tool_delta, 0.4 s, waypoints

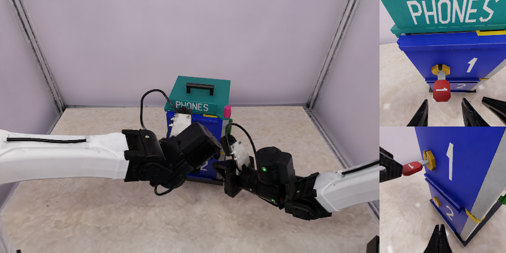R 76 518 442, -68 31 66, 71 4 70, 0. L -16 446 444, 9 50 86, 99 4 -13, 45. Camera 664, 0 65 76, 100 0 0

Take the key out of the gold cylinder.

R503500500500501500500 L498497500501500502501
